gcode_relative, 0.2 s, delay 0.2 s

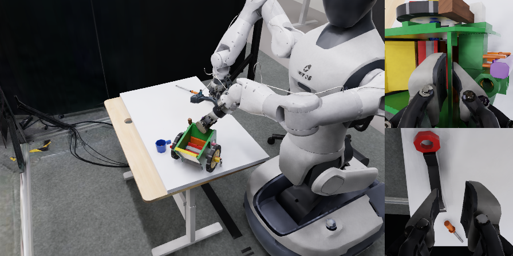R 203 -489 66, 6 -8 -100, 98 19 5, 23. L 430 -211 148, 57 -29 -77, -74 -60 -32, 4. Camera 880 695 971, -32 -71 -63, -91 41 0

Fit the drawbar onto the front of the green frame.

T1 G91 G1 X-4.6 Y-3.9 Z-1.0 A-1.3 B0.6 C0.7 S23.7
T2 G91 G1 X-0.4 Y-0.2 Z-0.3 A0.0 B0.0 C0.0 S0.0
